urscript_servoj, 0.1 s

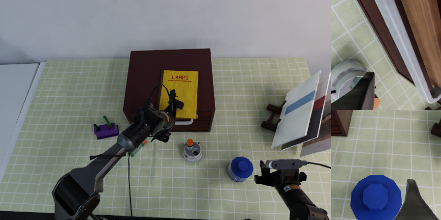R joints -7 36 -25 21 36 -27, 219 -276 191, 74 8 -67, 10 -99 0, 43. L joints -37 99 -86 4 51 -102, 367 45 198, 45 -24 -86, 77 -39 51, 100. Camera 3 -11 945, 47 10 -88, 7 -99 -8
servoj([-0.1273, 0.6252, -0.4423, 0.3737, 0.6211, -0.4752]) # right
rq_move(145) # right
servoj([-0.6538, 1.7215, -1.5045, 0.0656, 0.8911, -1.7818]) # left
rq_move(0) # left

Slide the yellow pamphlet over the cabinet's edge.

servoj([-0.1363, 0.6280, -0.4501, 0.3823, 0.6209, -0.4875]) # right
rq_move(142) # right
servoj([-0.6367, 1.7121, -1.4458, 0.0681, 0.9336, -1.7714]) # left
rq_move(1) # left
